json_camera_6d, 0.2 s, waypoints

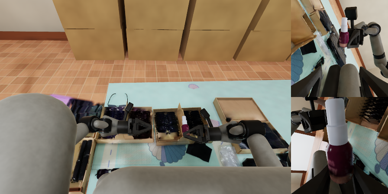R 177 167 630, -95 11 28, 30 38 87, 30. L 14 136 636, 99 4 9, 10 -32 -94, 53. Base. Camera 771, 1 -69 -72
{"right": {"position": [0.177, 0.167, 0.630], "rotation": [0.007, -0.919, 0.394, 0.305, 0.377, 0.874], "gripper": 0.030}, "left": {"position": [0.014, 0.136, 0.636], "rotation": [0.013, -0.947, 0.322, 0.103, -0.319, -0.942], "gripper": 0.053}, "base": [0.000, 0.000, 0.000]}

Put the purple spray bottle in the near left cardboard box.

{"right": {"position": [0.152, 0.166, 0.634], "rotation": [0.003, -0.927, 0.374, 0.242, 0.364, 0.900], "gripper": 0.024}, "left": {"position": [0.014, 0.136, 0.637], "rotation": [0.013, -0.947, 0.322, 0.102, -0.319, -0.942], "gripper": 0.055}, "base": [0.000, 0.000, 0.000]}
